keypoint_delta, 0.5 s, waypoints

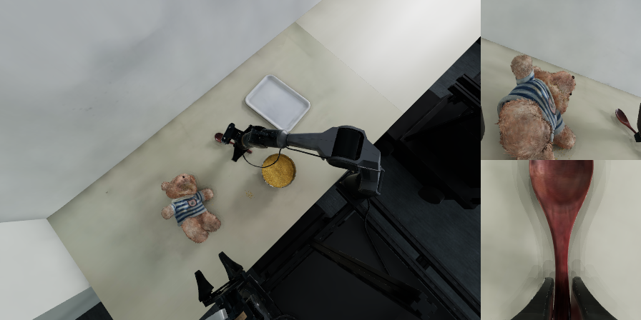R -15 802 244, -33 93 16, 46 0 89, 10. L -88 609 -183, -59 13 79, 69 -42 59, 99. Camera 826, 0 98 21, 100 0 0

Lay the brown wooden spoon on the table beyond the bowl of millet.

R500508500504499511495499494
